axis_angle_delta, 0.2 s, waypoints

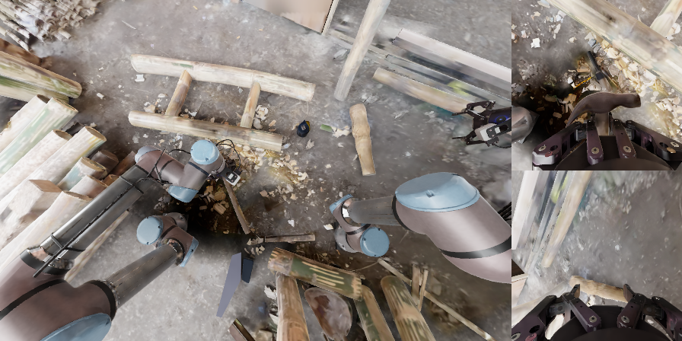R 466 -761 325, 31 17 -94, -94 -12 -33, 88. L 257 178 183, -1 0 -100, 46 -89 0, 28. Camera 82 7 969, 25 3 -97, 5 -100 -2

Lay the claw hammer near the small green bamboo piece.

right position: 0.0 0.0 0.0
left position: 0.1 -0.2 0.6; rotation: -0.80 -0.05 -0.59 0.1; gripper: 0.0
